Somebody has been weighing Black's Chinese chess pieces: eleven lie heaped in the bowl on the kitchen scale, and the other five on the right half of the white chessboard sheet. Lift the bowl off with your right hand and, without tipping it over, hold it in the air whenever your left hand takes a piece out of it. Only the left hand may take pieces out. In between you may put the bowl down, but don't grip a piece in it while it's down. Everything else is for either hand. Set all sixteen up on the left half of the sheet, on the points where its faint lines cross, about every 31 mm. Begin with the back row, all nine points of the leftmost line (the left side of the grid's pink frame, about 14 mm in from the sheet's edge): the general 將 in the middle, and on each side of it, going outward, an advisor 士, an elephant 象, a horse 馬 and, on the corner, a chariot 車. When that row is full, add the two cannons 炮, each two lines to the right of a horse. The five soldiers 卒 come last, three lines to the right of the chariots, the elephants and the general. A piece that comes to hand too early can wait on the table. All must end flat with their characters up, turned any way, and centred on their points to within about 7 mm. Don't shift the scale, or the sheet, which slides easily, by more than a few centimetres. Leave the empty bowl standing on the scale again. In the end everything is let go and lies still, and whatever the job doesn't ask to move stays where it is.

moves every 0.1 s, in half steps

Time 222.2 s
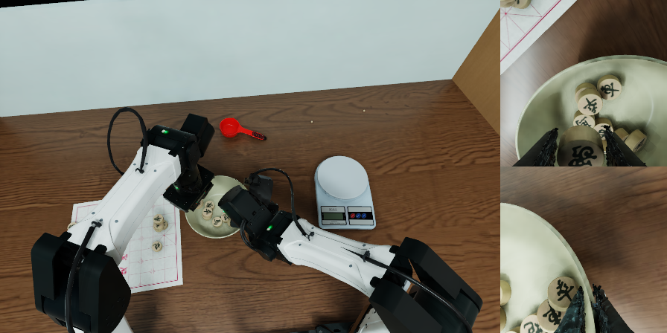C560 R492679327485574565597524495008 L459669322498600502555500583024

L414496475506528501500
L431490483506524501500
L433492483506526501500
L427498483506528501500
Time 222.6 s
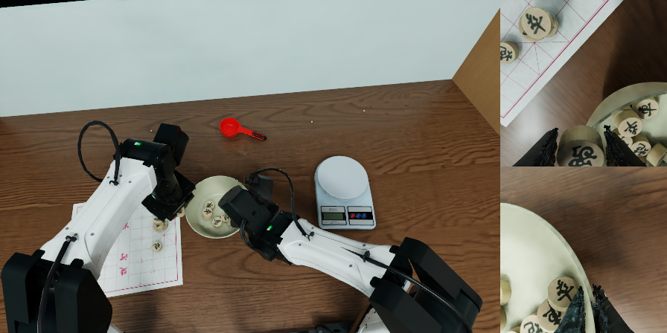C560 R492679327485574565597524495008 L448671318498600502564500577024

L414502475506530501500
L433494483506526501500
L436494481506528501500
L430498481506530501500
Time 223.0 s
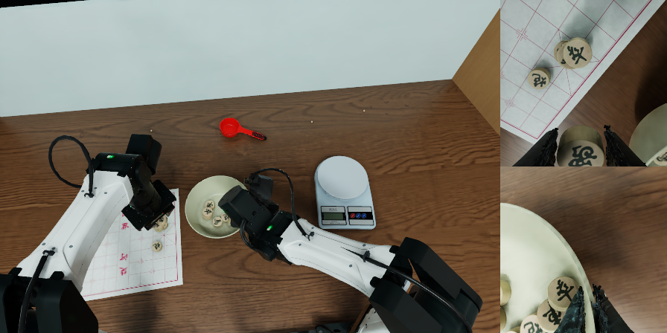C560 R492679327485574565597524495008 L437673314498600503572499570024

L414502473506530503500
L436498481506526503500
L436498481506530503500
L430500481506530501500
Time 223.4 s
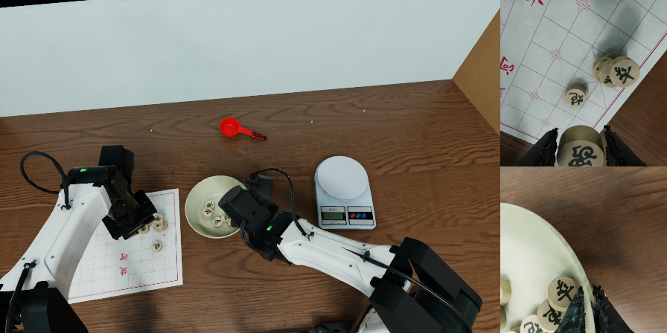C560 R492679327485574565597524495008 L426676309498600503579499562024

L414504473506532503500
L436498481506528503500
L438498482506530503500
L432500481506530501500
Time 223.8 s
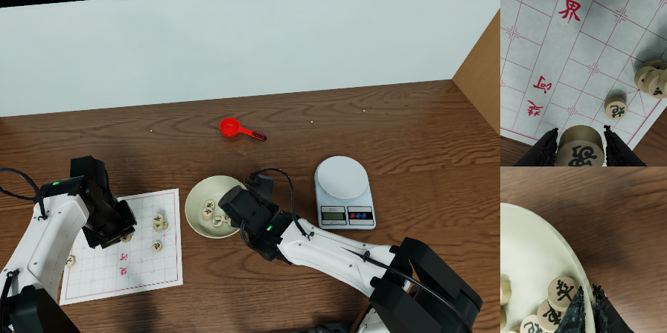C560 R492679327485574565597524495008 L415679305499600503585499553024

L416504473506532503500
L438500480506528503500
L438500480506530503500
L432500479506532503500
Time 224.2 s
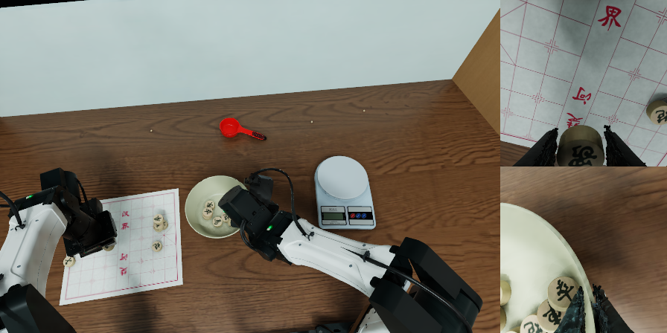C560 R492679327485574565597524495008 L405681301499600504590499544024

L416504473506532503500
L438504480504530502500
L438508478502530500500
L432516475500532500500
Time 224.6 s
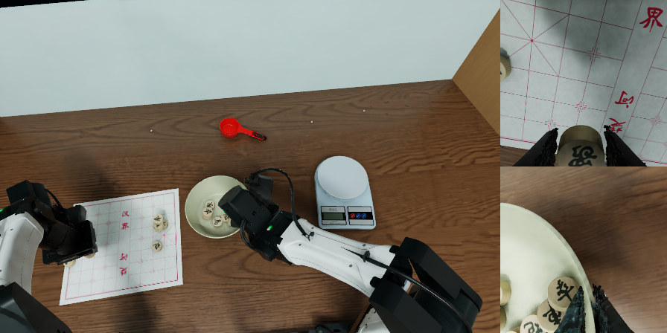C560 R492679327485574565597524495008 L394682297499600506594499533024

L419518470502532500500
L438512480502528500500
L441512484502528500500
L441512488504528502500
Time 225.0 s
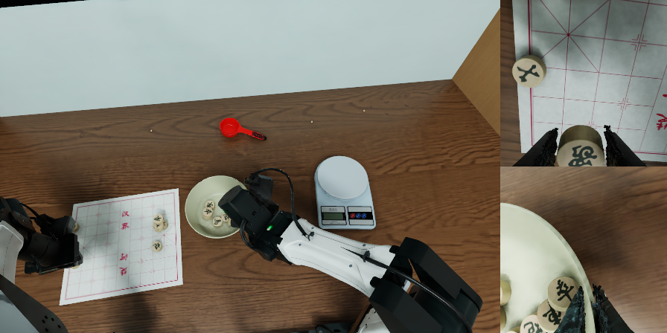C560 R492679327485574565597524495008 L385687292500600504597499523024

L435510487506524503500
L439504492506522503500
L452496499506518503500
L463500508508514505500
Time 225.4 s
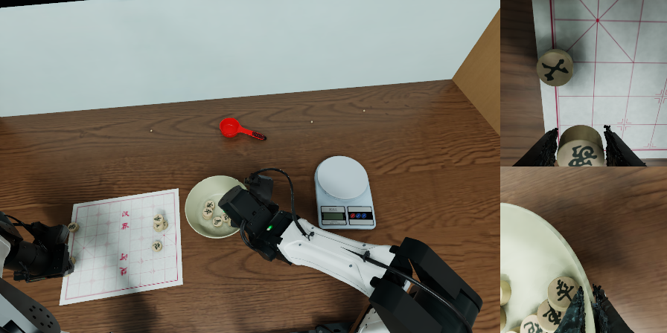C560 R492679327485574565597524495008 L379690289502600504599498514024

L469502513508508505500
L475508510506504503500
L481510504
L484512502
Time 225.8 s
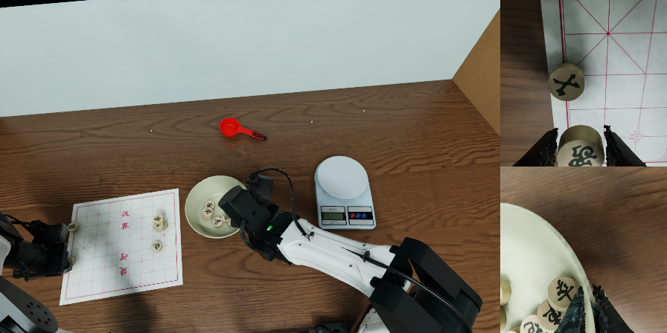C560 R492679327485574565597524495008 L377692290500600506599500512024

L486514499
L488518495
L491514493
L490508495
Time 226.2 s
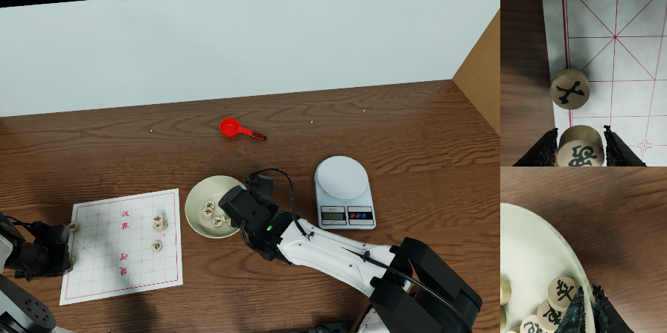C560 R492679327485574565597524495008 L376694290500600506599500511024

L492504497
L492502497
L492502497
L492502497
L492500497
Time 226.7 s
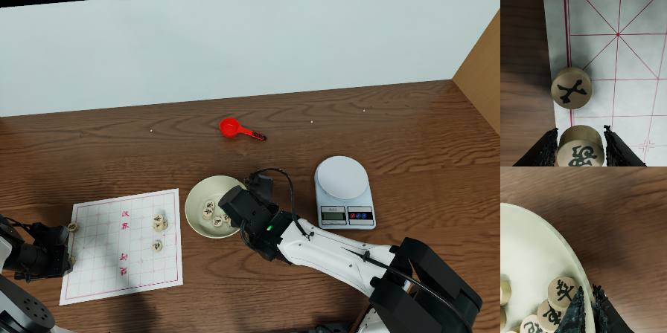C560 R492679327485574565597524495008 L376695290500600506599499512024

L494498499
L496498502
L496498504
L496498504
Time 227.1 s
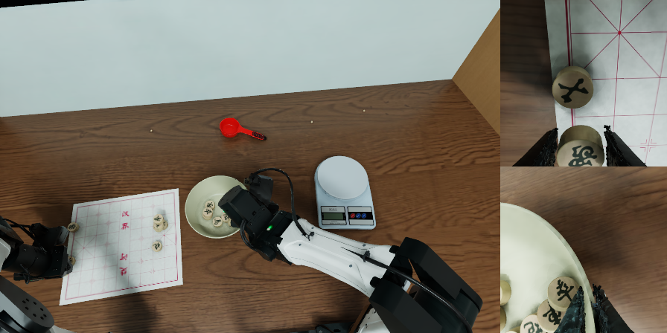C560 R492679327485574565597524495008 L376695290501600506599498511024

L496496502
L496496504
L496496504
L496496504
L496496504
L494504503502502502500
L490510503
L492510499
L498514496496502498500
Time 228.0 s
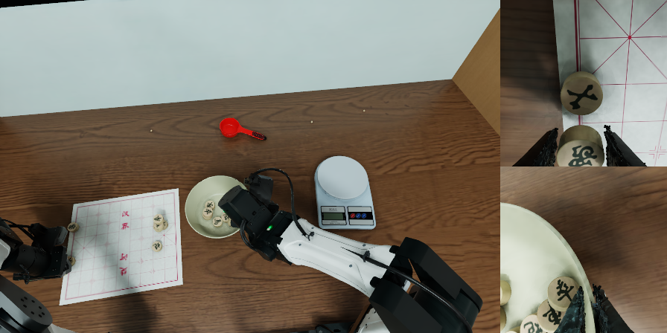C560 R492679327485574565597524495008 L374696290500600507599499511024

L500514498
L500516500
L500514502498502498500
L502516502
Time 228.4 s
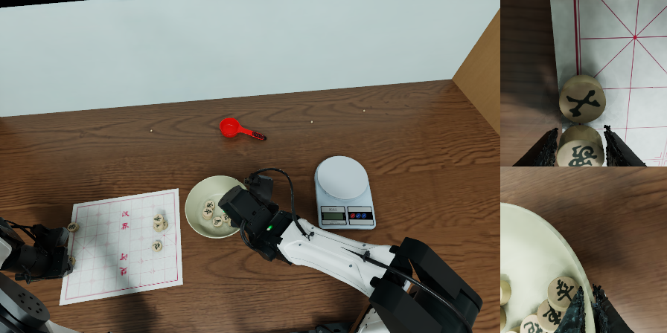C560 R492679327485574565597524495008 L374698290501600506599498511024

L502516502
L500510504
L502504502
L504502502
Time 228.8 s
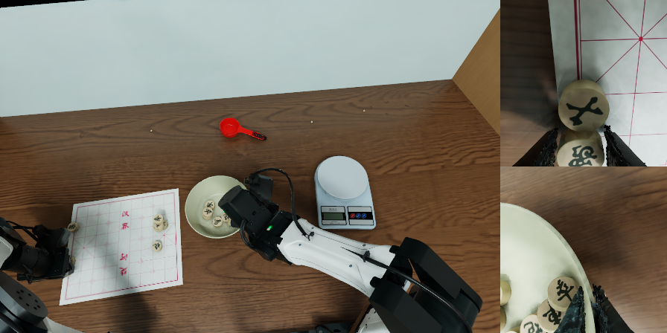C560 R492679327485574565597524495008 L374700290502600506599498511024

hold
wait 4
L502502500498500500515
L502502500498500500515
L500502500498500500508
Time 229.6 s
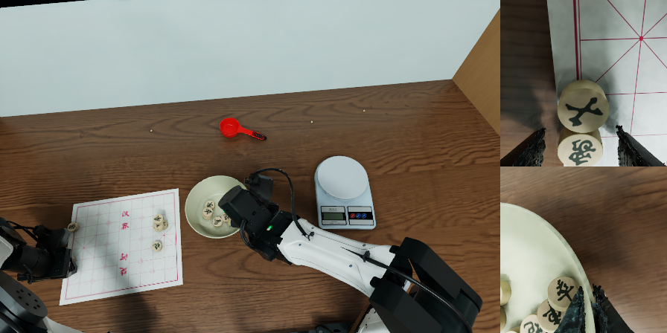C560 R492679327485574565597524495008 L374700290502600505599497511038

hold
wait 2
L494478503505500507500
L491460507509500511500
L487442511515500516500
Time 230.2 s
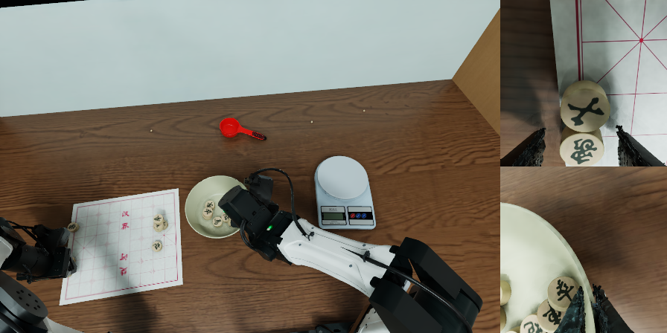C560 R492679327485574565597524495008 L373698291500600507599499511038

L485428513518500520500
L501422514513500515500
L521422514507500509500
L546436525504500504500
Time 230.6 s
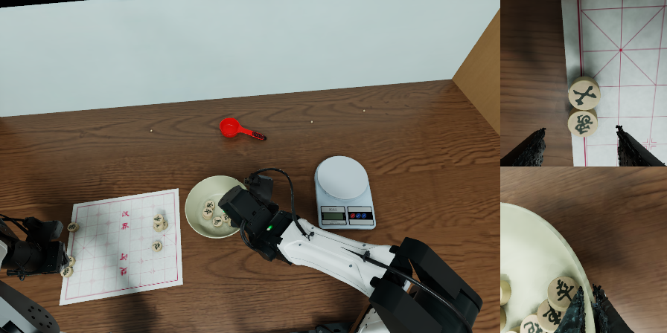C560 R492679327485574565597524495008 L375688293495599512600504509038

L557448534502496504500
L565460535500494502500
L565464533498492502500
L565462533500490504500
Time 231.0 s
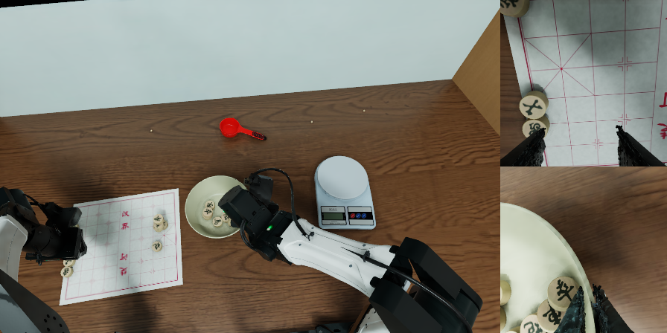C560 R492679327485574565597524495008 L387684300498599510600502506038

L565460535500488504500
L567460533500488504500
L565460533500488504500
L565462533500488504500
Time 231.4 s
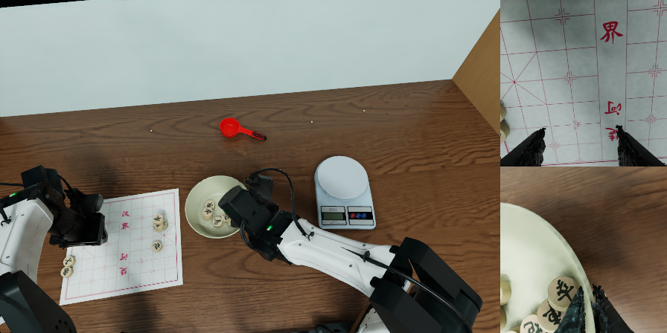C560 R492679327485574565597524495008 L400680306499600507600501505038

L565462533502486502500
L567464533502486502500
L567466531500488502500
L567470533498488502500
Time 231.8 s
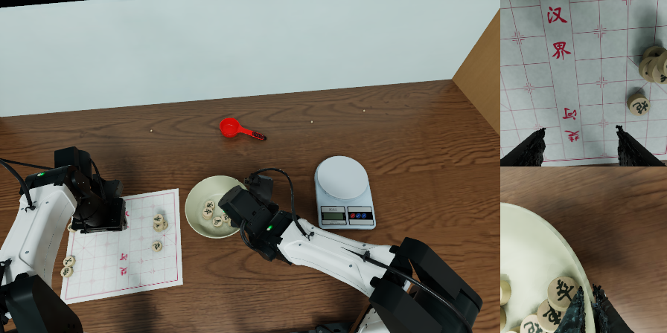C560 R492679327485574565597524495008 L413675312500600507600500505038

L567474533496488502500
L565480531494488501500
L540488518496488502500
L532494517498488502500
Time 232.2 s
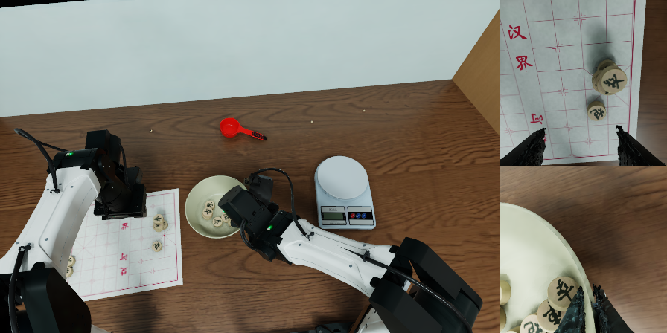C560 R492679327485574565597524495008 L424672317501600505600499507038

L533500513496490502500
L539500516496492502500
L533500513496492502500
L516508506498492502500
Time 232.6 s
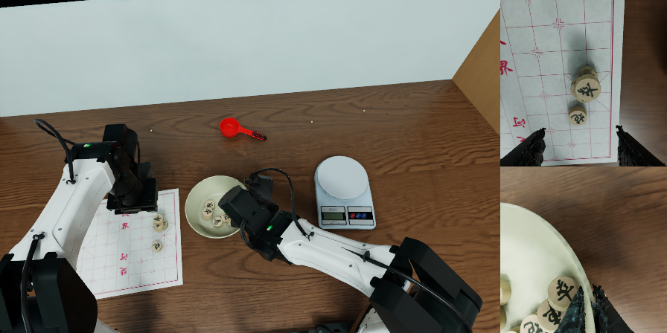C560 R492679327485574565597524495008 L430672320501600503600499508038

L504516500498492502500
L498520496498494502500
L499524494
L499530488496496502500
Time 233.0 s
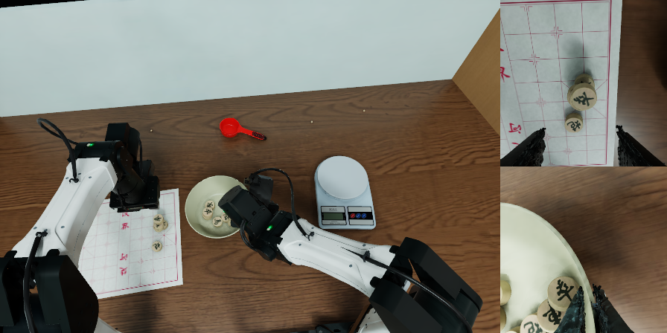C560 R492679327485574565597524495008 L430673322501600505599498510038

L500534482492498501500
L500534482492498501500
L500528482494498501500
L500522482494498503500
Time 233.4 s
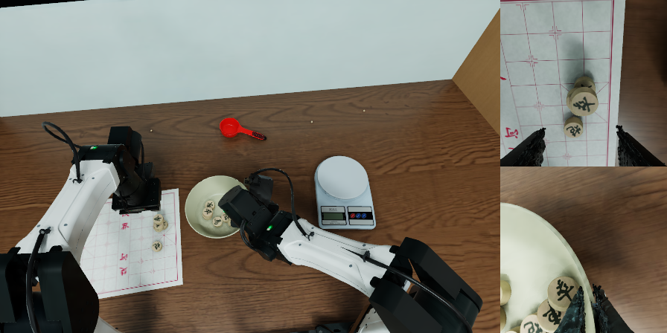C560 R492679327485574565597524495008 L431676322501600505599498510038

L500516482494498503500
L498514484494498501500
L496514483494498501500
L496514483494498501500
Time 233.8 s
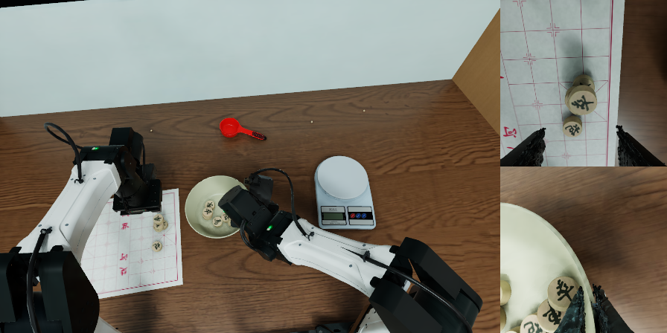C560 R492679327485574565597524495008 L431676321501600504599499510038

L497512488
L497508492
L496504496
L496502498
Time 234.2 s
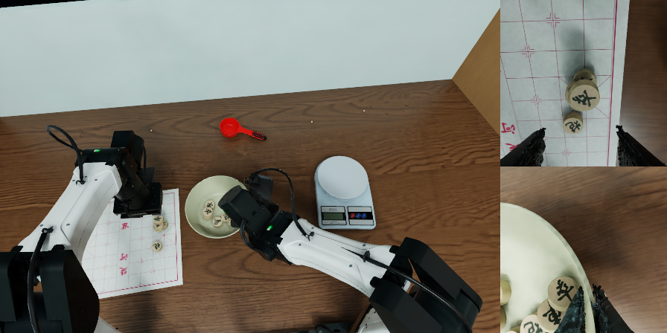C560 R492679327485574565597524495008 L431678320501600502599499511038

hold
hold
L502522500
L506538501
L506538497
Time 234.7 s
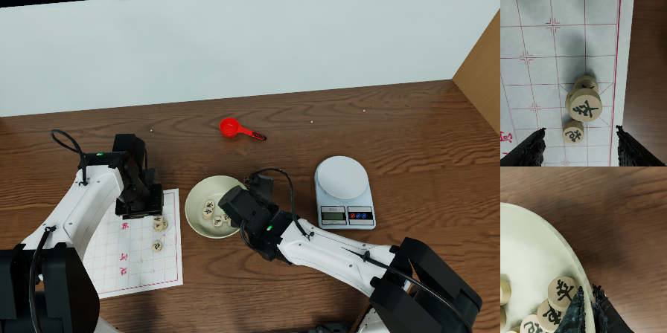C560 R492679327485574565597524495008 L431681320500600503599499511038

L507536495
L506532497
L504530496
L504520496
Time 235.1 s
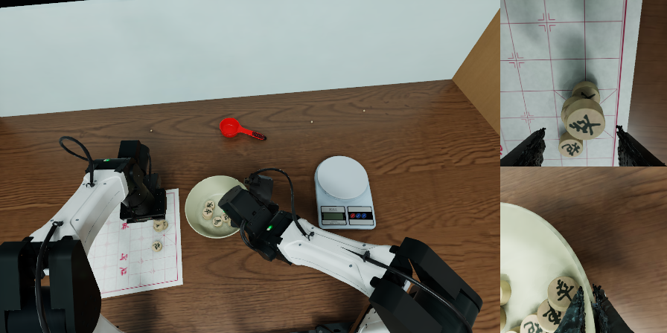C560 R492679327485574565597524495008 L431686320500600503599499511038

L504516498
L504516500
L504518498
L502518498
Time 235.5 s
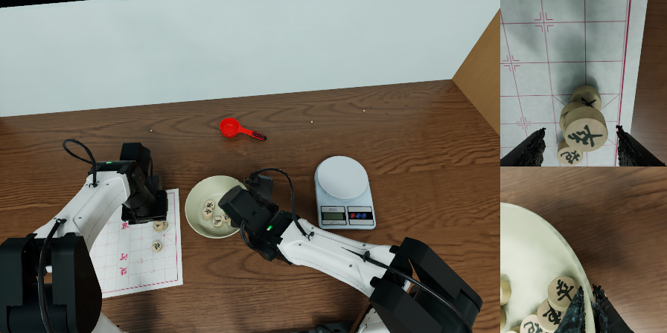C560 R492679327485574565597524495008 L431688320500600503599499511038

L504518498
L504518500
L504512498
L504506498
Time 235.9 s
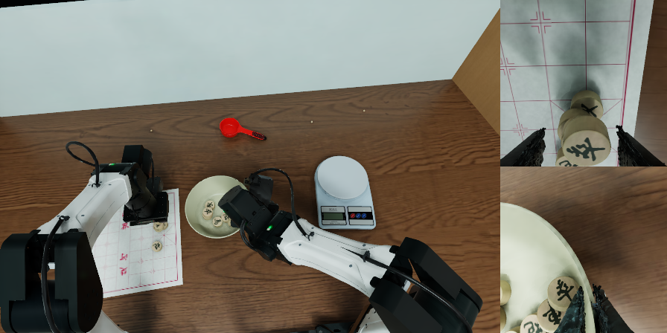C560 R492679327485574565597524495008 L431691320500600502599499511038

L504502498
hold
L504502500
L504502500
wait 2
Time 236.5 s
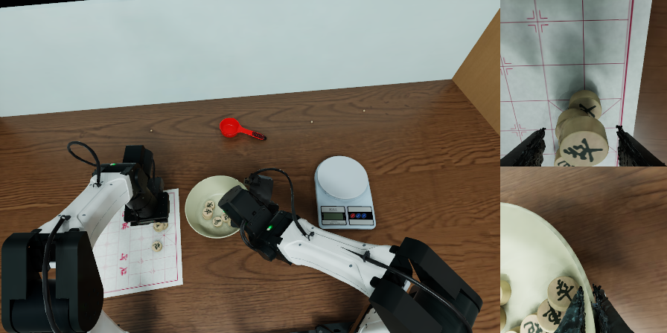C560 R492679327485574565597524495008 L431691320500600502599499511038

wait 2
L500500500500500500495
L500500500500500500495
L500500500500500500495
L500500500500500500495
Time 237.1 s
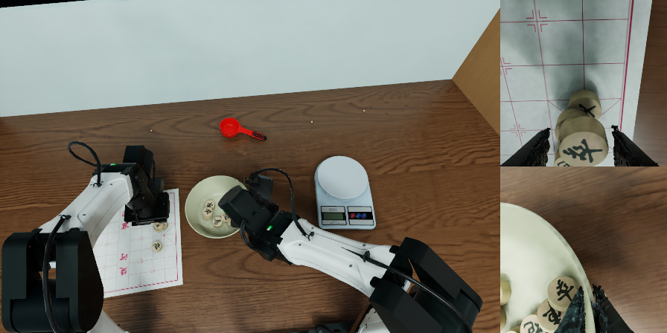C560 R492679327485574565597524495008 L431691320500600502599499511032

L500500500500500500495
L500500500500500500495
L500500500500500500495
L500500500500500500495
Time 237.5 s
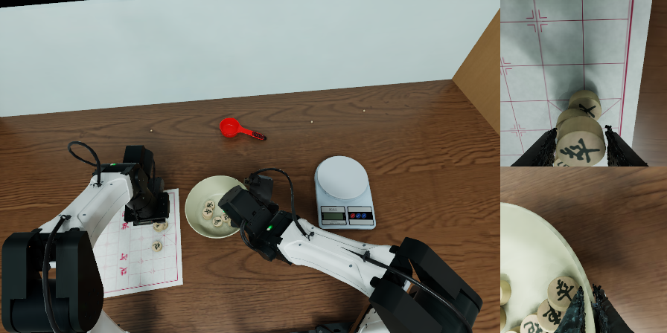C560 R492679327485574565597524495008 L431691320500600502599499511025

L500500500500500500495
L500500500500500500495
L500500500500500500495
L499480506508500501508
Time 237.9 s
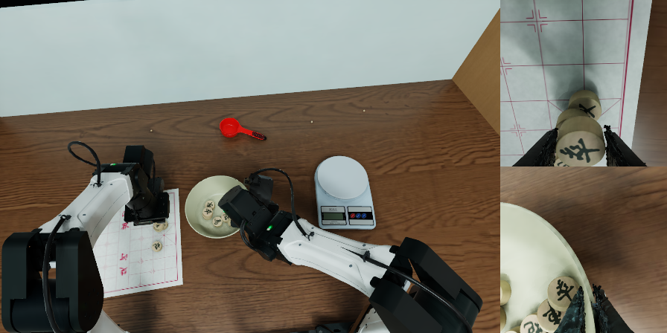C560 R492679327485574565597524495008 L431691320500600502599499511024

L499460512516500502500
L500440518522500500500
L500422524528500501500
L488426537520500500500
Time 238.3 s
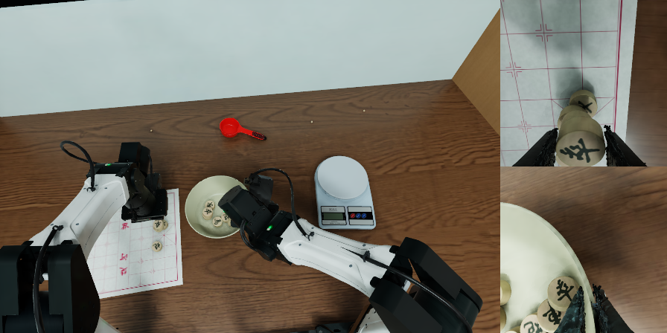C560 R492679327485574565597524495008 L431686322500600509599499511024

L477436550512500501500
L465460571506500501500
L454492580500500500500
L448514577494500499500
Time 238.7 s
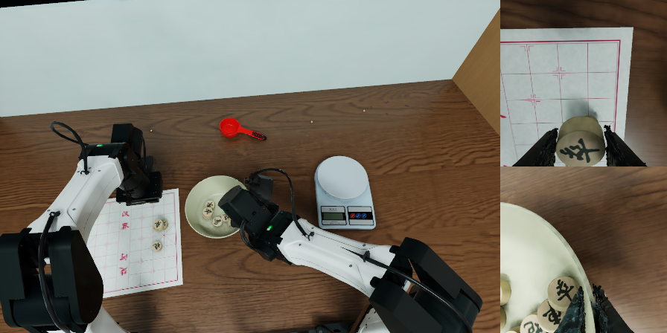C560 R492679327485574565597524495008 L427682332500600510599499512024

L463508553
L462502556500502500500
L457500564498502500500
L448508579498502500500
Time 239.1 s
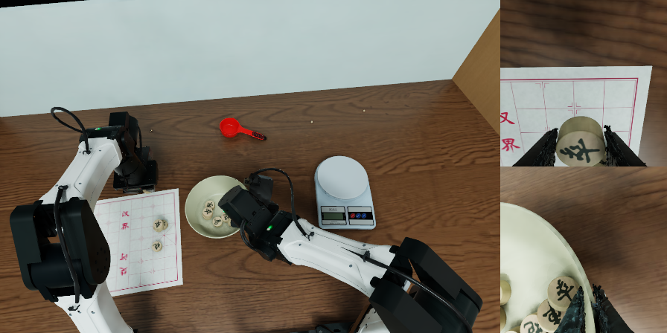C560 R492679327485574565597524495008 L422686341500600505599500512024

L458508556
L461516552500504500500
L463516551500504500500
L463520551500502500500
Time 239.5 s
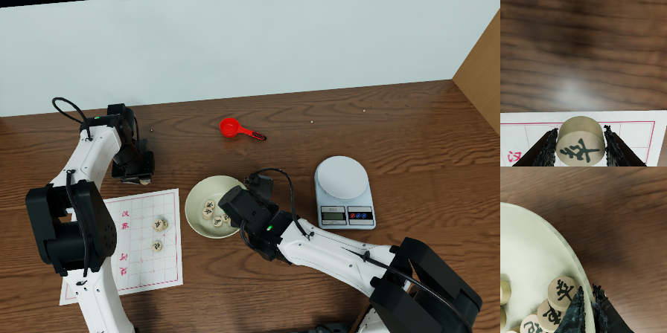C560 R492679327485574565597524495008 L418690350500600503599500512024

L469528529
L478526516
L483522510
L485520507
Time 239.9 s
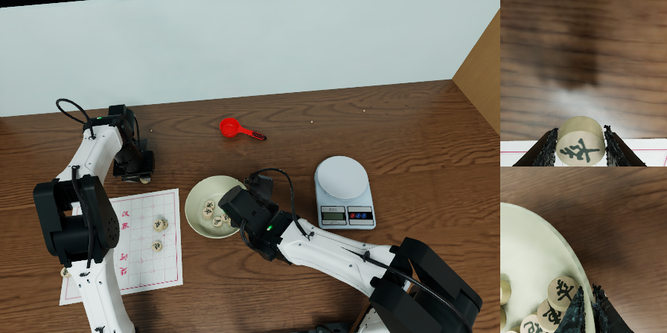C560 R492679327485574565597524495008 L416695353500600503599500512024

L486526497
L487528493
L487528493
L486522495
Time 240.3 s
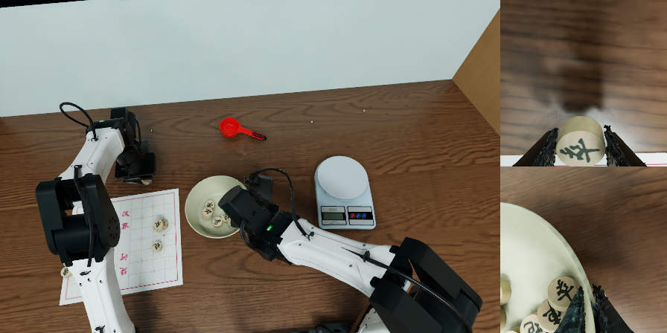C560 R492679327485574565597524495008 L416698353500600503599500512024

L487522493
L487522493
L487518493
L487514493
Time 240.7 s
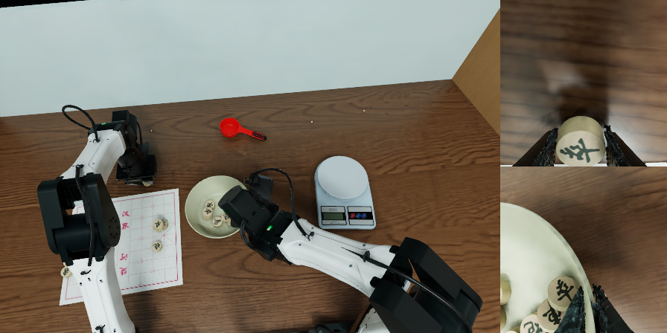C560 R492679327485574565597524495008 L416700353500600503599500512024

L486510495
L486508495
L486508495
L486508495
L488506495
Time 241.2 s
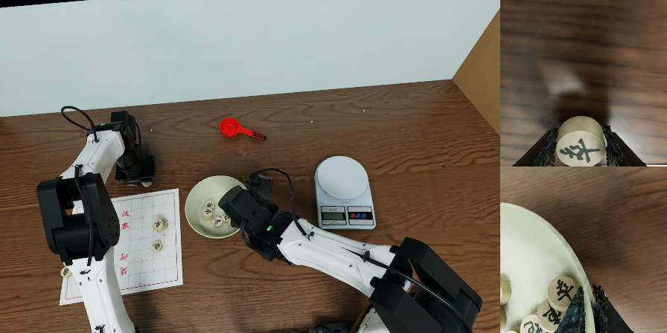C560 R492679327485574565597524495008 L415701352500600503599500512024

L494504497
hold
hold
hold
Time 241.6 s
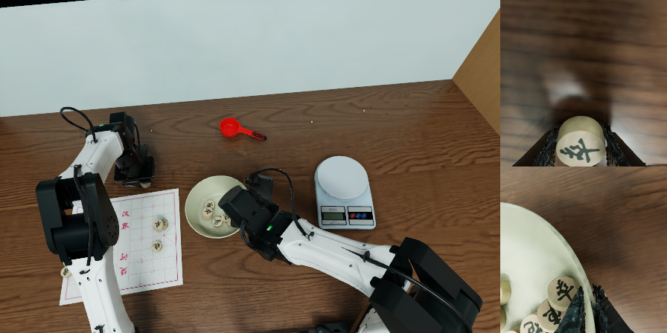C560 R492679327485574565597524495008 L414701352500600502599500511024

hold
L500500500500500500515
L500500500500500500515
L500500500500500500508
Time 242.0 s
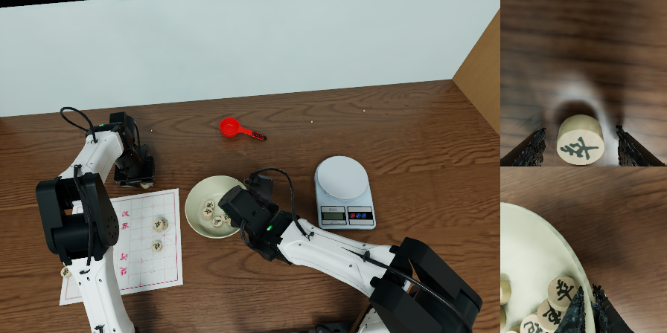C560 R492679327485574565597524495008 L414701352500600502599500511038

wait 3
L499480506506500501500
L499458512510500501500
L498438518516500502500
L498418522520500502500
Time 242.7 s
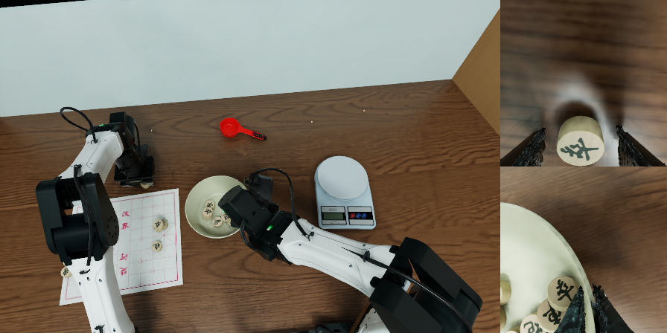C560 R492679327485574565597524495008 L414701352500600503599500511038

L508396501518500502500
L518382480514500501500
L531396453508500501500
L540422438
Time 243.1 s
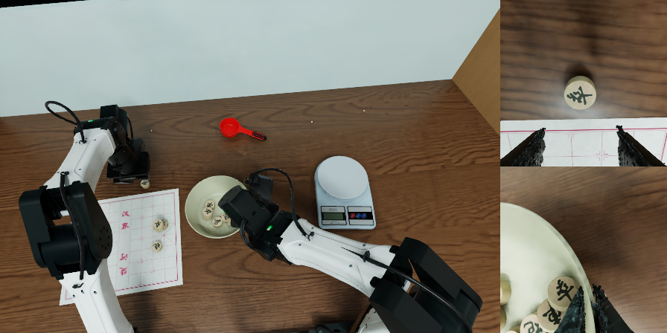C560 R492679327485574565597524495008 L415689348499600507599500511038

L546442426502500500500
L542454446
L539450452504498500500
L540450444502498500500
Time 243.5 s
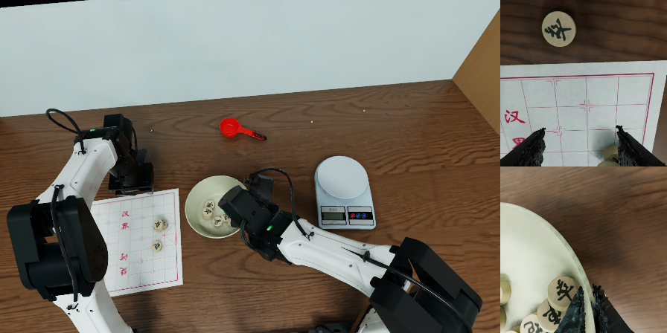C560 R492679327485574565597524495008 L421686337500600503599500510038

L547446432
L539450450
L535458449504496500500
L531468449502496500500
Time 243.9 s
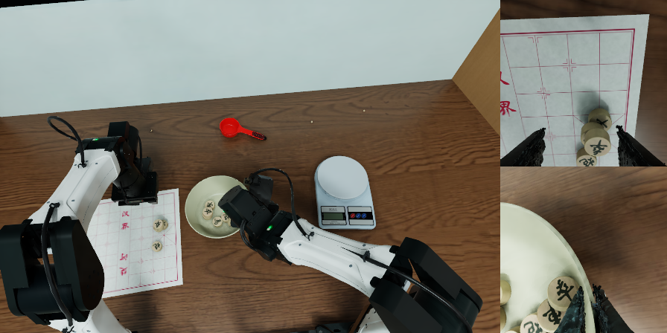C560 R492679327485574565597524495008 L426682329500600503600500510038

L533472447500496500500
L531470455
L523472470
L514484481
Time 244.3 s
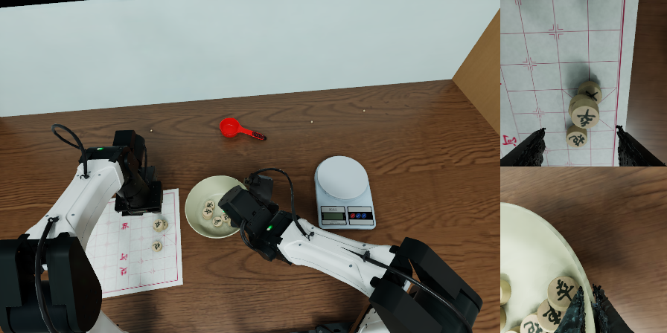C560 R492679327485574565597524495008 L430681322500600501599500510038

L511494489
L509498491
L510496499
L508496499
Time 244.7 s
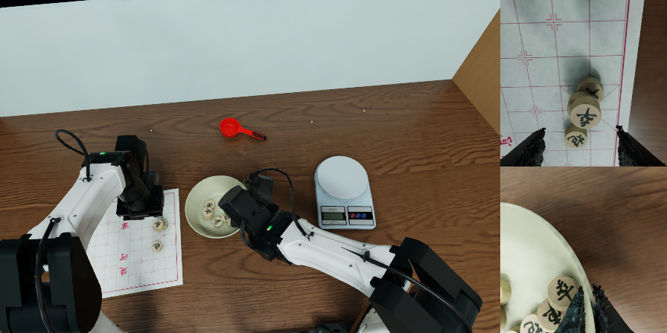C560 R492679327485574565597524495008 L430683320500600500599500511038

L510498499
L508500499
L510496499
L508490499
